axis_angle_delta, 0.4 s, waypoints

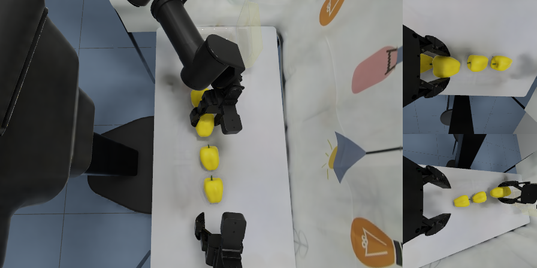R 295 -211 157, -4 43 -90, 99 -11 -10, 79. L 265 94 89, -28 -27 -92, -94 -10 31, 67. Camera 256 -98 889, 0 19 -98, 100 -1 -1

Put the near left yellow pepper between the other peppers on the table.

right position: 0.0 0.0 0.0; gripper: 7.9
left position: 0.4 -0.1 -2.4; rotation: -0.44 -0.07 -0.89 1.2; gripper: 3.3
